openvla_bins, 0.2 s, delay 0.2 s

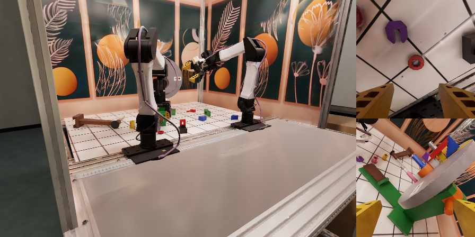R 58 -281 1223, -92 34 -18, -39 -79 47, 92. L -88 4 949, 0 97 25, 99 3 -13, 56. Camera 328, 0 -96 -26

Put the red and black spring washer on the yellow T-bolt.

128 128 128 128 128 128 255 128 133 129 127 126 128 156
